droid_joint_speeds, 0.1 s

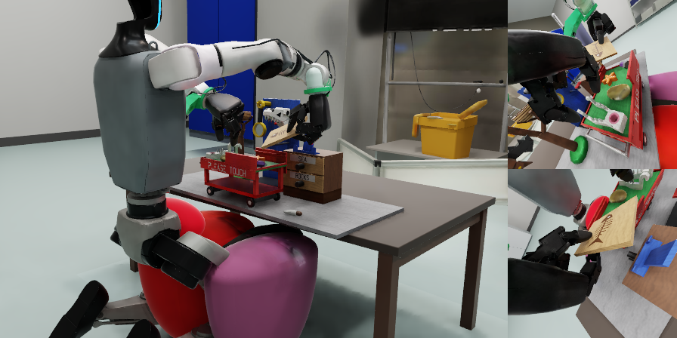R joints -93 -32 110 54 57 72 54, 328 -129 197, -46 71 -54, 49 -30 -82, 6, tips 6 81 128, 4 96 122, -42 41 60. L joints -97 57 -125 2 22 -19 34, 305 87 160, 34 5 -94, 12 99 10, 52, tips 0 -54 132, -3 -116 128, -42 -40 59. Camera -521 -933 352, 66 72 -20, 74 -67 0

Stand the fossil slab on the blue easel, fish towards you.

[-0.33, 0.11, 0.53, -0.02, 0.49, -0.37, -0.50, 1.00, 0.000, 0.000, 0.000, 0.000, 0.000, 0.000, 0.000, 0.000, 0.000, -0.01, -0.02, -0.01, 0.04, -0.01, -0.03, -0.01, 0.37, 0.000, 0.000, 0.000, 0.000, 0.000, 0.000, 0.000, 0.000, 0.000]
